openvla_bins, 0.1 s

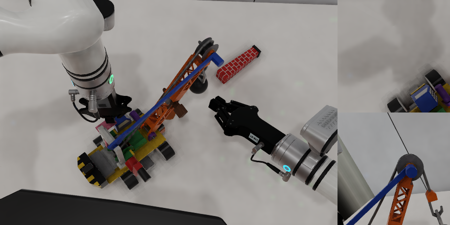R 91 -16 675, -72 -53 45, 68 -36 64, 7. L -109 9 666, 0 38 92, 100 -4 2, 0. Camera 756, 0 -38 -93

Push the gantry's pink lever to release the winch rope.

128 128 128 128 128 128 27 128 129 129 128 128 128 0
